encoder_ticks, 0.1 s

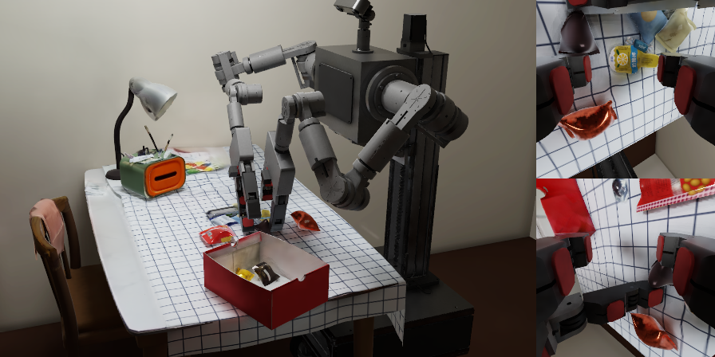R joints -19 68 9 -106 -106 -54 -92, 386 50 63, 8 66 -74, -9 -74 -67, 106. L joints -125 -100 154 -112 -41 103 -84, 289 -36 47, -5 -47 -88, -14 -87 47, 106. Camera 943 1740 851, -32 -88 -34, -94 34 0
1833,2827,2145,845,843,1437,1006,106,626,910,3802,773,1577,3225,1098,106

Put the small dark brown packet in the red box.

1833,2825,2146,844,847,1438,1003,106,625,909,3800,776,1576,3226,1099,106
